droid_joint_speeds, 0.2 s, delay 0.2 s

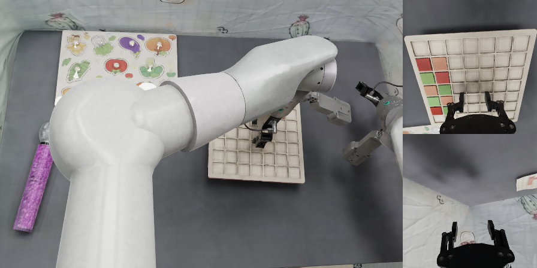R joints 11 26 -12 -102 -107 -43 68, 515 -348 115, 62 -33 -71, 47 88 0, 57. L joints -84 -2 104 -63 -26 56 -61, 428 -56 96, -1 1 -100, -100 9 1, 40. Camera 150 184 840, 34 -14 -93, -5 -99 13

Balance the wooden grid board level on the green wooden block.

[0.00, 0.00, 0.00, 0.00, 0.00, 0.00, 0.00, 0.19, -0.28, 0.41, 0.09, -0.43, 0.06, -0.29, -0.18, 0.45]
